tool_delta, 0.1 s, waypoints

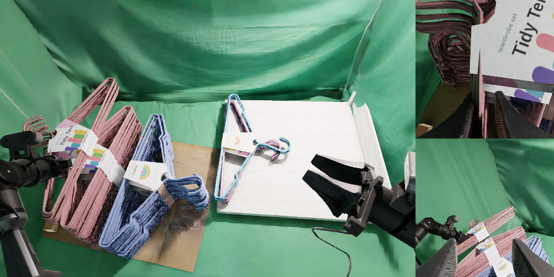R 144 398 190, -81 -8 58, 49 45 75, 46. L -456 605 333, -12 77 63, 98 -1 20, 16. Camera 910, -7 84 54, 100 8 0

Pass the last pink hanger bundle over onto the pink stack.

R500499500500499500501 L492500501500496501484
